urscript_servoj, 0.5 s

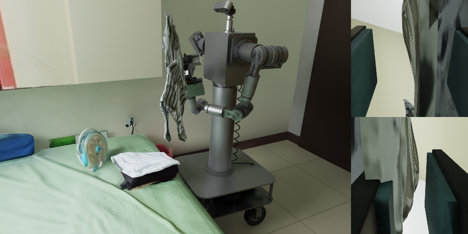R joints 147 -110 3 76 -58 -37 116, 365 189 759, 52 80 32, -86 49 16, 12. L joints -90 -107 149 -75 -21 -97 124, 361 210 686, 37 33 87, 87 -45 -20, 35. Camera 855 1408 923, -33 -88 -34, -94 35 0
servoj([2.5573, -1.9142, 0.0504, 1.3225, -1.0188, -0.6526, 2.0323]) # right
rq_move(219) # right
servoj([-1.5732, -1.8652, 2.6016, -1.3041, -0.3660, -1.6856, 2.1690]) # left
rq_move(145) # left

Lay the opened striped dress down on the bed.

servoj([2.5568, -1.9123, 0.0456, 1.3234, -1.0187, -0.6610, 2.0405]) # right
rq_move(255) # right
servoj([-1.5946, -1.8486, 2.6055, -1.3704, -0.3915, -1.6388, 2.1904]) # left
rq_move(255) # left
